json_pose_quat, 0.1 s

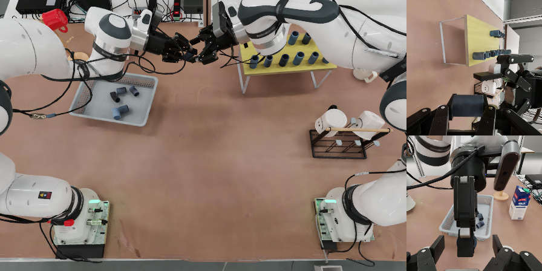R 514 71 331, -1 87 -50, 100 2 1, 76. L 511 72 315, 2 -87 -50, 1 -50 87, 42. Camera -91 18 1046, 36 1 -93, 0 -100 -1
{"right": {"position": [0.514, 0.071, 0.331], "rotation": [0.355, -0.606, -0.619, -0.352], "gripper": 0.076}, "left": {"position": [0.511, 0.072, 0.315], "rotation": [0.500, 0.866, 0.009, 0.005], "gripper": 0.042}}

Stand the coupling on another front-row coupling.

{"right": {"gripper": 0.036}, "left": {"gripper": 0.002}}
